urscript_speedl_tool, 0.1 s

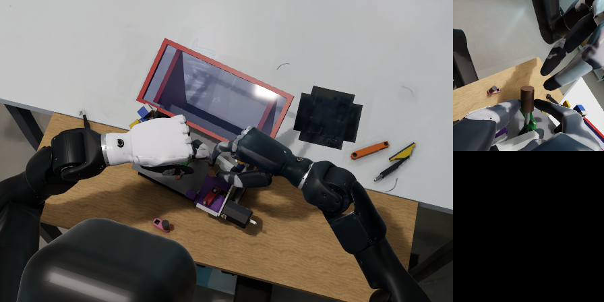R -24 1053 443, -84 54 -10, -45 -59 67, 12, tips 1 93 167, 1 130 179, -12 97 120, -32 101 120, -51 103 119. L -48 1028 436, 53 85 3, 84 -53 13, 32, tips -13 107 156, -14 162 161, 5 116 106, 20 117 104, 41 119 105. Camera 1315, 0 91 41, 100 0 0

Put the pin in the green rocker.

speedl(in_tool([0.025, 0.029, 0.004, -0.02, 0.03, -0.05]), a=5) # right
rq_move(255) # right
set_thumb([0.000, 0.000, 0.000]) # right
set_index([0.000, 0.000, 0.000]) # right
set_middle([0.000, 0.000, 0.000]) # right
set_ring([0.000, 0.000, 0.000]) # right
set_little([0.000, 0.000, 0.000]) # right
speedl(in_tool([0.000, -0.004, 0.002, -0.02, 0.01, 0.06]), a=5) # left
rq_move(170) # left
set_thumb([0.000, 0.000, 0.000]) # left
set_index([0.000, 0.000, 0.000]) # left
set_middle([0.000, 0.000, 0.000]) # left
set_ring([0.000, 0.000, 0.000]) # left
set_little([0.000, 0.000, 0.000]) # left
